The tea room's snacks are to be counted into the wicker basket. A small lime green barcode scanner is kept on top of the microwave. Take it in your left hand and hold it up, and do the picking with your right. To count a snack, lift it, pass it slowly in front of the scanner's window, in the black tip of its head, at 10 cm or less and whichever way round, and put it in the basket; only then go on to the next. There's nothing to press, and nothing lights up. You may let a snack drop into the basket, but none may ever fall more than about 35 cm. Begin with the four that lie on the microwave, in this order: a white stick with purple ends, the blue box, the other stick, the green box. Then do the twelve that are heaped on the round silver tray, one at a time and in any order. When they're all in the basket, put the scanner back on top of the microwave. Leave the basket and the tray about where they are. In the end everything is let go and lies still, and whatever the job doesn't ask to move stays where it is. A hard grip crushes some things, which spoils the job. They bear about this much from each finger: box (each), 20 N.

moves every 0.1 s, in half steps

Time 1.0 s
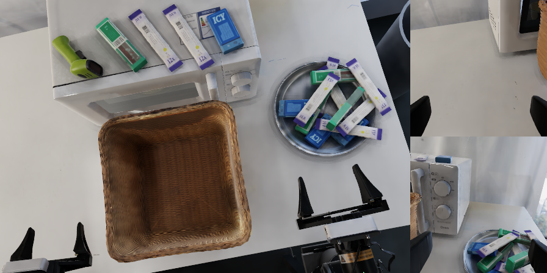C577 R546669267476511596597498525099 L404685238484539591599511512100

L500470504496496492500
L499438510495494482500
L499398526492488471495
L498374538492486463495
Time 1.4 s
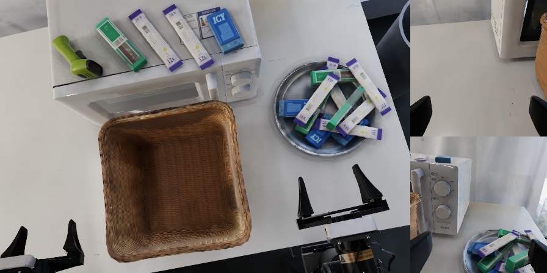C577 R546669267476511596597498525099 L403674240484544589599503516097

L501370556490482459494
L502376568488482459500
L507390585486480459494
L505400592486478463500
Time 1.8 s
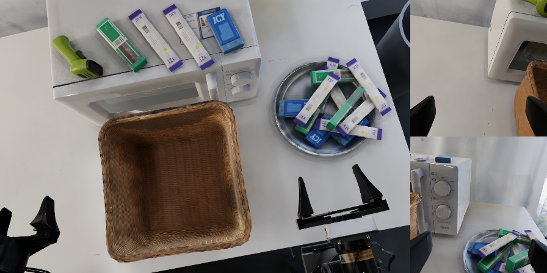C577 R546669267476511596597498525099 L404656250488552585596484524090

L503420590488480469500
L507436585489484473500
L513454581491486475495
L518462579491486477495
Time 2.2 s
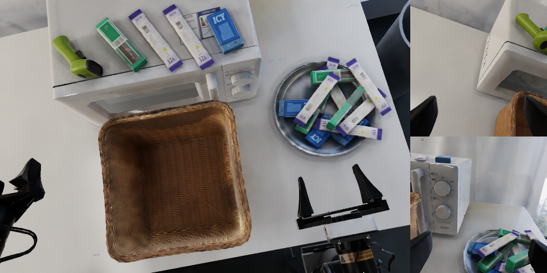C577 R546669267476511596597498525099 L404644264487559580589472535086

L522466577491488477500
L522472579491488481500
L523478581491488481500
L527482582491490481500
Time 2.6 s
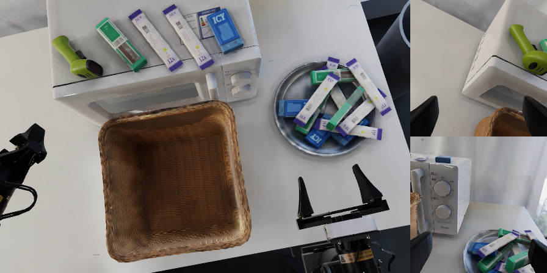C577 R546669267476511596597498525099 L408640280490566575582463544084

L529486582491488483494
L536492580491490483494
L538498578491488483500
L540504576493488484500
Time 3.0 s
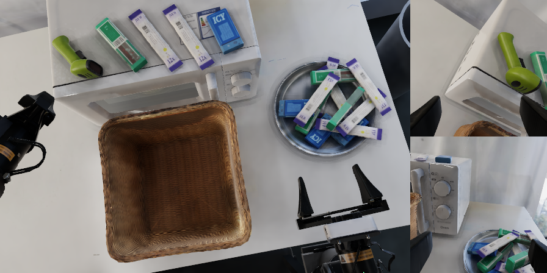C577 R546669267476511596597498525099 L413640293491570571575458551078

L542510574493488486500
L540510568493490488500
L529506548494492492500
L526506538496494494494
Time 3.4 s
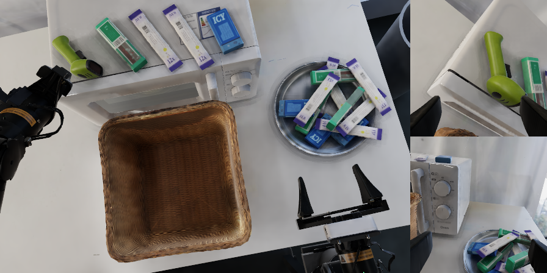C577 R546669267476511596597498525099 L419642303493574567569455557078

L524508533496494494494
L524508531498496496500
L520508527498496496500
L519506521
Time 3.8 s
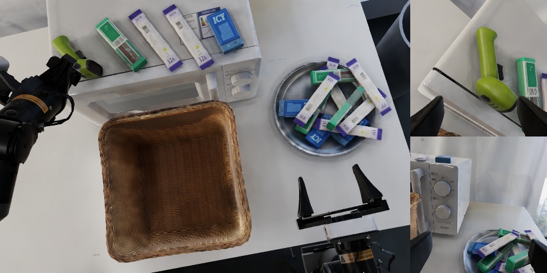C577 R546669267476511596597498525099 L423644308494575566565453560073

L515502519498498498500
L513500517
L513500515498498500500
L515502515498498498500
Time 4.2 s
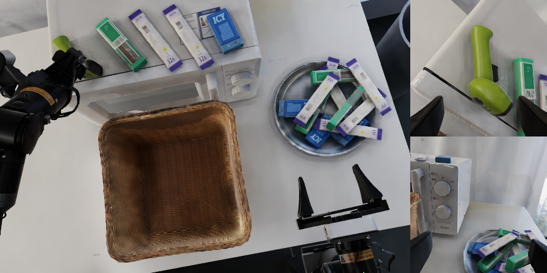C577 R546669267476511596597498525099 L424645311494576565564454561073

L513502513
L507500510
L506498504
L506496502
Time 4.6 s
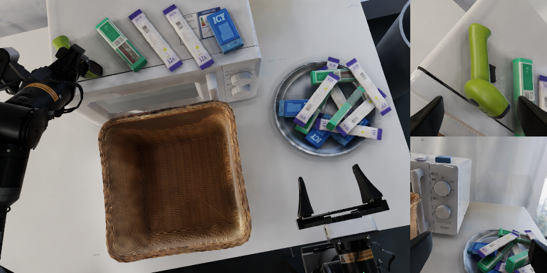C577 R546669267476511596597498525099 L425646312494576564563453562073

L506496502
L504496502
hold
hold
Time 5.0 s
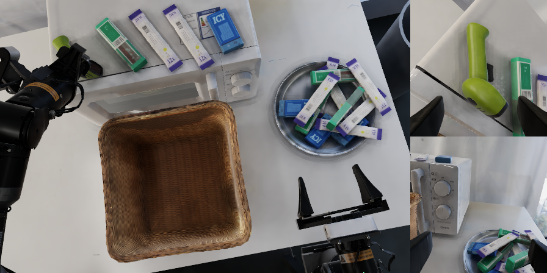C577 R546669267476511596597498525099 L426645312494576564563453561073

hold
L483504525500496500473
L463506548500494500473
L461508548500494500486
